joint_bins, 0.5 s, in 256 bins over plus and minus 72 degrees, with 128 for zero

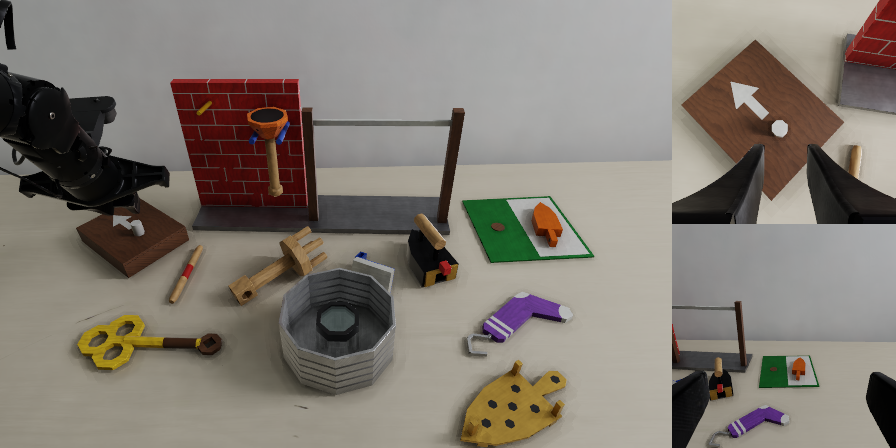R joints 1 3 0 -5 8 5, 189 -299 235, 100 1 -7, 1 -100 0, 100. L joints -7 116 -79 11 27 -20, 496 270 104, 52 4 -85, 9 -100 0, 27. Camera 5 -20 452, 78 1 -62, 0 -100 -2

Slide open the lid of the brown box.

128 128 128 128 128 128 255 128 128 129 128 127 129 71
